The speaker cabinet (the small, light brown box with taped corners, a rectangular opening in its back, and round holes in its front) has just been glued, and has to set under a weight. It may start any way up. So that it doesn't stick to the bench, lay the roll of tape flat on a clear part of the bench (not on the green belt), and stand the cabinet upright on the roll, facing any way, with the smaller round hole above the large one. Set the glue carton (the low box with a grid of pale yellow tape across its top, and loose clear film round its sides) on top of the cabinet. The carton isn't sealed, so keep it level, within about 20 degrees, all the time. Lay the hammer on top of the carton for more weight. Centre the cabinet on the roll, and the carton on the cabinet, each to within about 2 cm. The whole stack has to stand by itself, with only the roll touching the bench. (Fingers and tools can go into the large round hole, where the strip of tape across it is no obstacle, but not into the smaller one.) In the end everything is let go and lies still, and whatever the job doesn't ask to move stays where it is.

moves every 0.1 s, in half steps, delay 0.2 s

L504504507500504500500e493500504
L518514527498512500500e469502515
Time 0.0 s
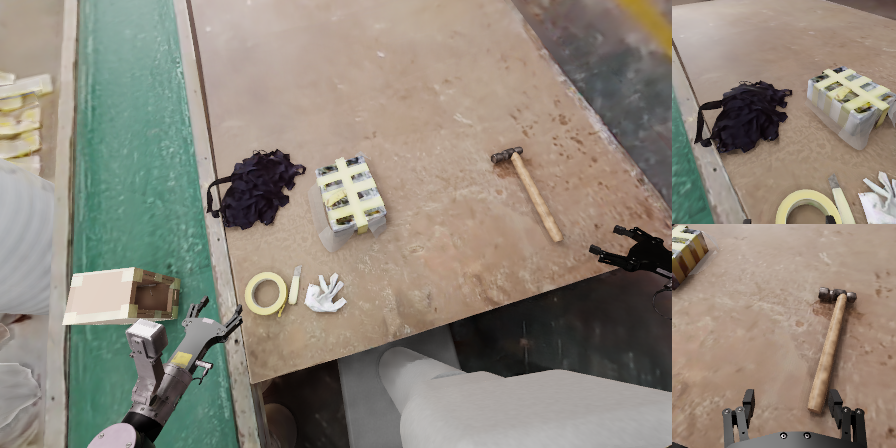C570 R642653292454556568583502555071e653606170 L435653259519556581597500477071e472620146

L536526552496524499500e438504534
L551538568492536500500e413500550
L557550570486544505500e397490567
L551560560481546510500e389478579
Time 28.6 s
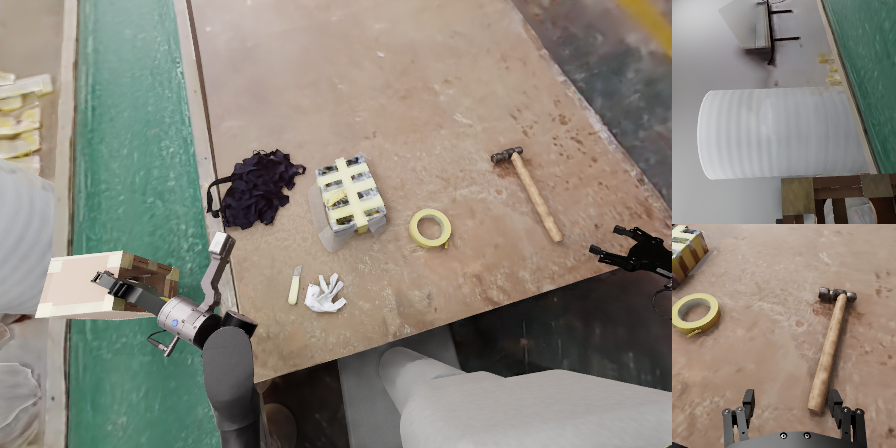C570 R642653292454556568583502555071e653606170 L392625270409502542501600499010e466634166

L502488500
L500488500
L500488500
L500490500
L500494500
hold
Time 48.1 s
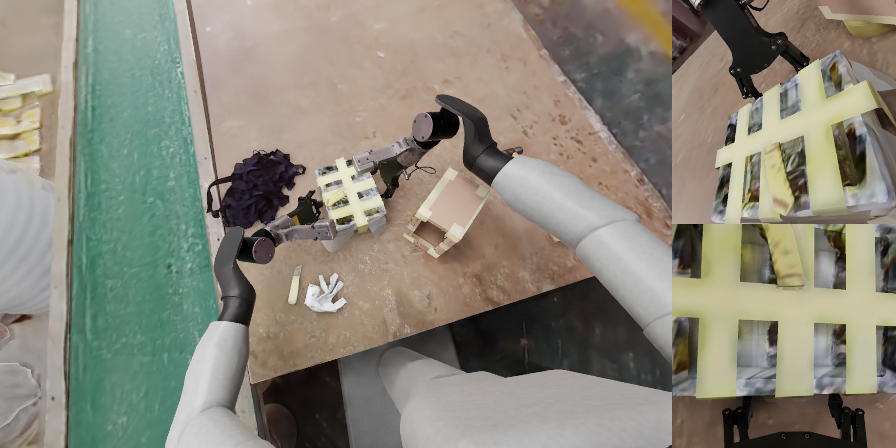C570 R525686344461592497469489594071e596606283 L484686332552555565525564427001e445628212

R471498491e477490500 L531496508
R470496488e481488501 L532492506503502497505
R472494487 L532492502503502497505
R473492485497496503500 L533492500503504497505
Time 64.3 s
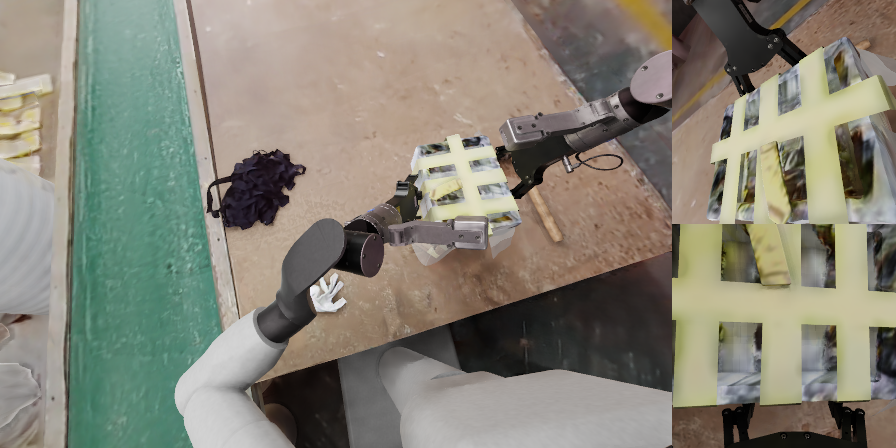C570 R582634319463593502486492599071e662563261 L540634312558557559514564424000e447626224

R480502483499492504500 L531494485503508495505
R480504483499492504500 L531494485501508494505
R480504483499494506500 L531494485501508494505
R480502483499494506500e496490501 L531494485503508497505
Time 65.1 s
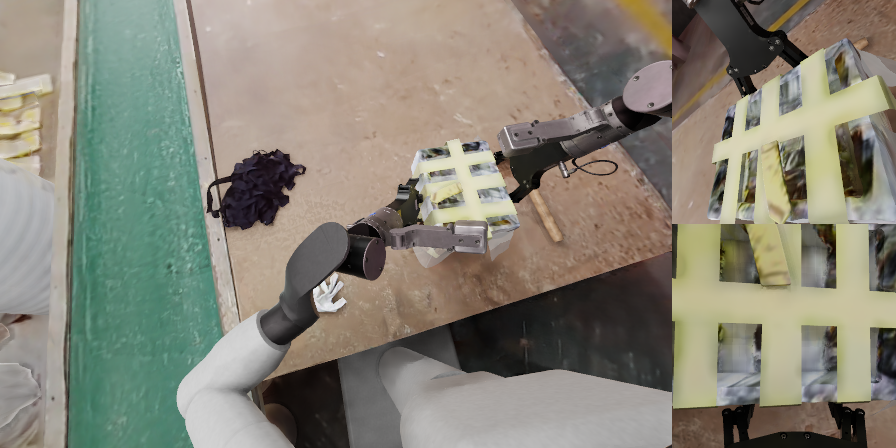C570 R583637319463593502486492599071e662562261 L540637312558557559514564425000e447627223

R476496480497492505500 L529492485501508494505
R476496480497494505500 L529492485501508496505
R476496480497494505500 L529492485501508496505
R476496480497494505500 L529492485499508496505
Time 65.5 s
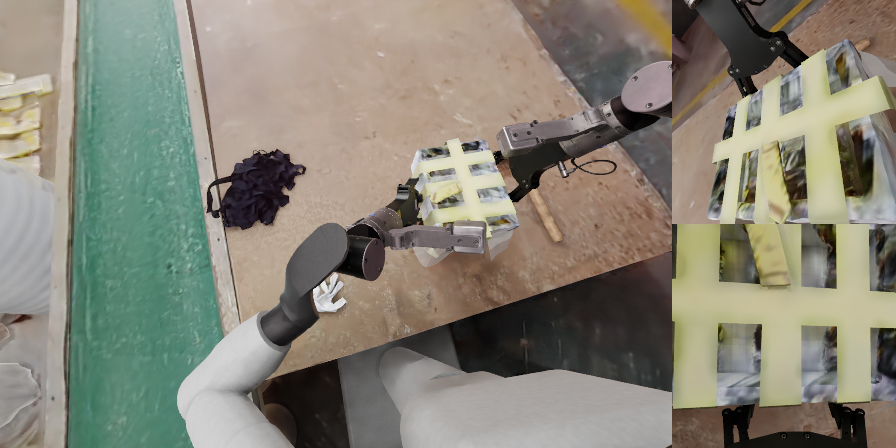C570 R583637319463593502486492599071e662562262 L541637312558556559515564425000e447627223

R476496480497494505500 L529492483499508496505
R478496480497492505500 L529492483501508496505
R478496480497492505500 L529492485501508496505
R485496486497496503500 L519494488501506496505
R492498492500498502500 L510496494499502498505
R497498495 L503496497499502498505
R504498499500500500500 L494496499500500500505
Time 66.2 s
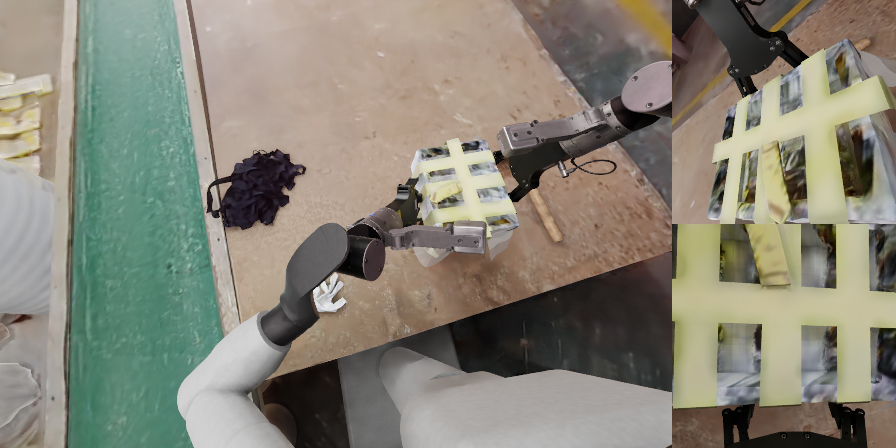C570 R583637319463593502486492599071e662562261 L540637312558556560515564425000e447627222

R514496501 L486494499502500500505
R520496503 L480494497500500500505
R530486505 L474484498500500500540
R533476506 L470472497500500500540
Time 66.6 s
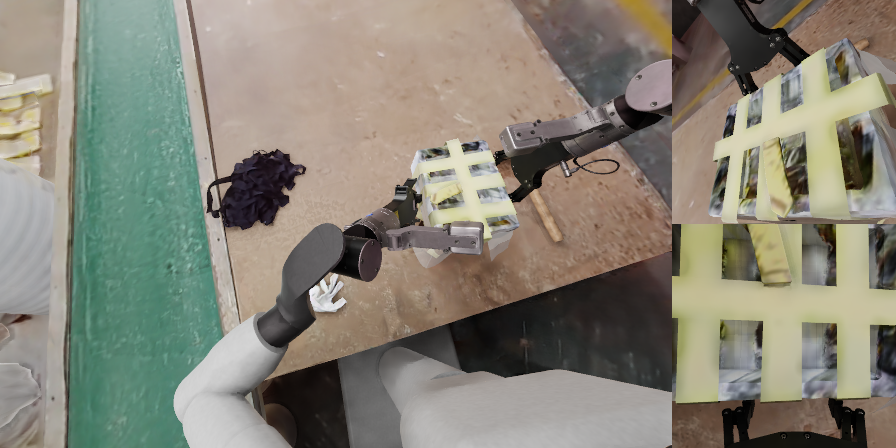C570 R584637319462593502485492599071e663562260 L538636311558556559515564425000e446626221

R543466511 L456462503502490500540
R548464512500504500500 L446456509502480500540
R560458515 L435450511502476500528
R566452515502506500500 L429444513502474500514
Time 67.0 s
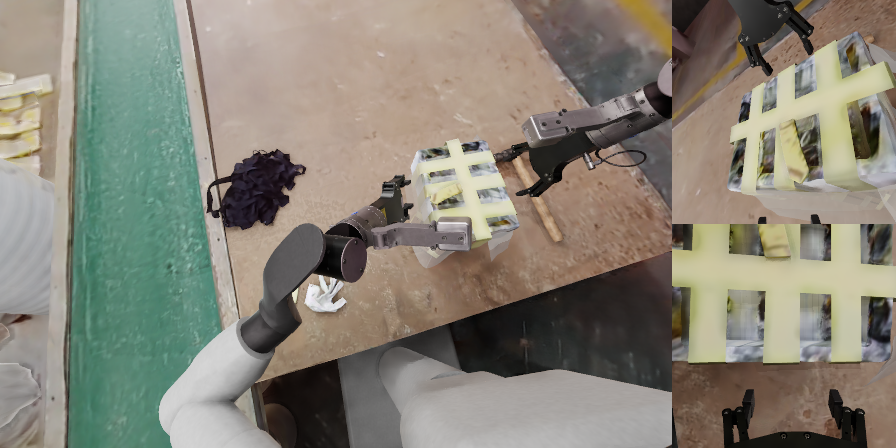C570 R592631320463593501485493599071e666562256 L530630312554556563520564426056e442623219

R556458514502506500500 L439450512502476500500
R545468511e507484481 L454458509502482500500
R525484506e503484488 L478476505502492500500
R509492504 L493488502
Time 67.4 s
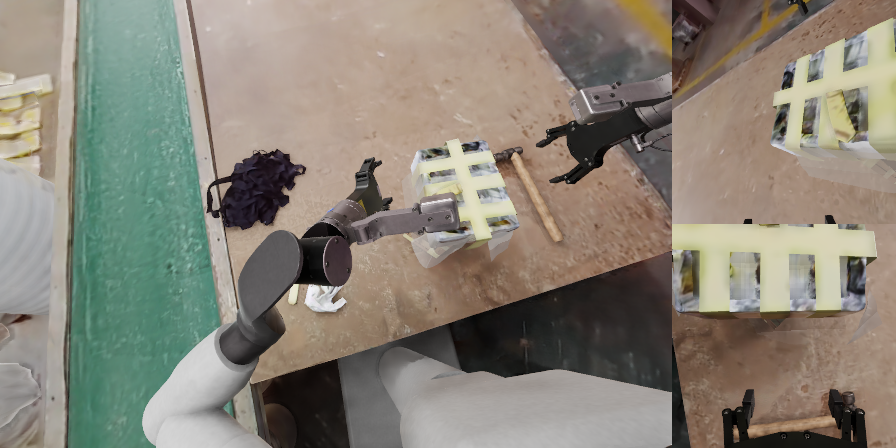C570 R603623322462593502487493599071e668562252 L517621314542556571532564430069e439620218

L500494500
L500496500
L500496500
L500496500
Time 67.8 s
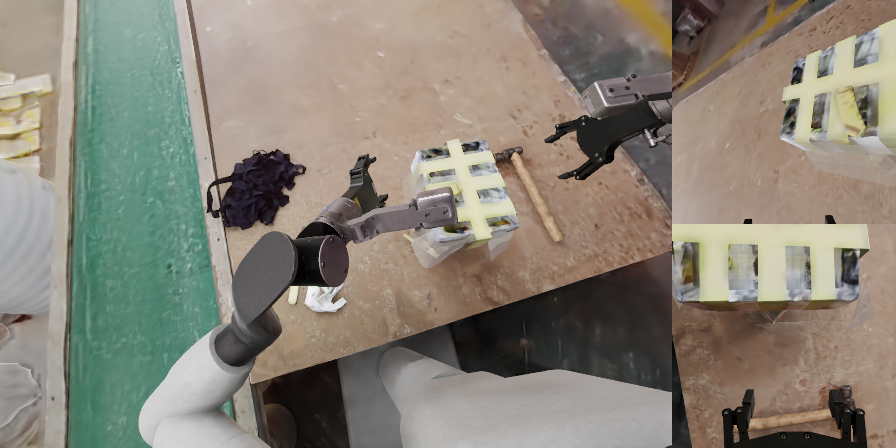C570 R604622323463593503488492599071e668560251 L517620314542556572533564431069e439620218

L498496501
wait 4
R503502503502502499500e500502498
R509508513507500498500e500502500
R516516527512496493500e500504502
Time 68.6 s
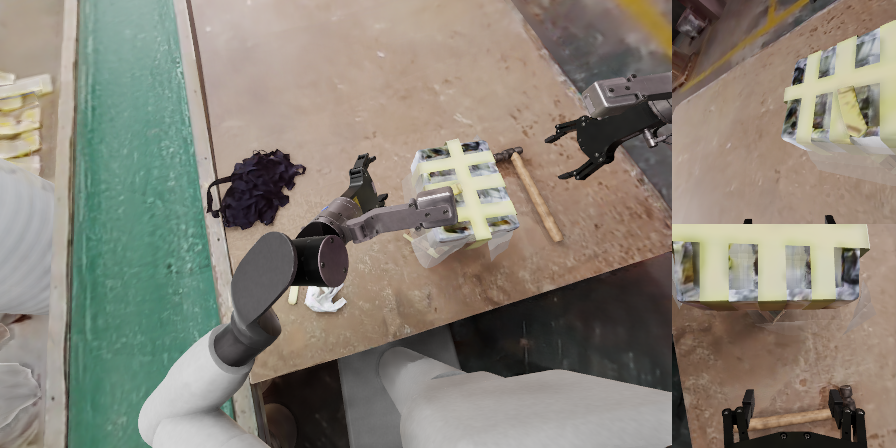C570 R605622323463593503488492599071e668560251 L516620314542556572533564431069e439620218

R527522540517494488500e499506506
R533526550522492487500e499508506
R537528559525490484500e498510508
R541530566528488480500e498512508
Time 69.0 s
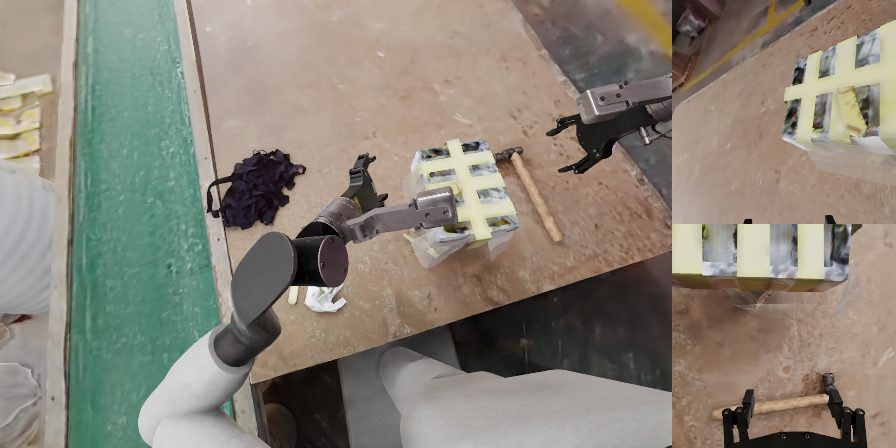C570 R610626331470594514483480596071e668561252 L516620314542556572533564431069e439620218

R541530568532482479500e498514508
R540528570533478477500e498514508
R541528568531476477500e498516510
R535528565531472475500e498518510
